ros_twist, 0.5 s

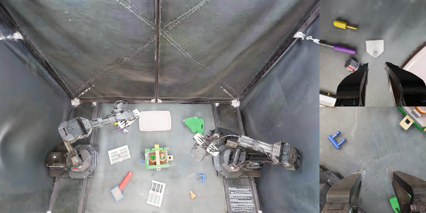R 26 -244 166, -24 24 -94, 70 71 1, 35. L 247 184 60, 19 17 -97, 66 -75 0, 27. Camera -208 8 1243, 44 -2 -90, 0 -100 3

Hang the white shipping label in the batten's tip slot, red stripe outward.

right_twist: {linear: {x: 0.000, y: 0.000, z: 0.000}, angular: {x: 0.00, y: 0.00, z: 0.00}}
right_gripper: {position: 0.035}
left_twist: {linear: {x: 0.009, y: 0.008, z: -0.050}, angular: {x: 0.00, y: 0.01, z: 0.01}}
left_gripper: {position: 0.026}
